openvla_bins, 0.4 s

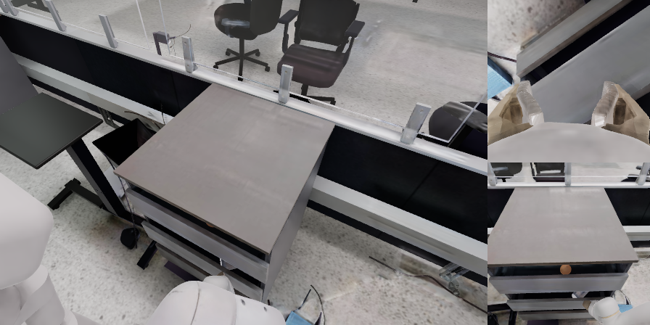R -66 491 1073, 8 31 95, -49 -81 31, 86. Camera 735, 0 -66 -75

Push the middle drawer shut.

131 124 132 129 128 128 124
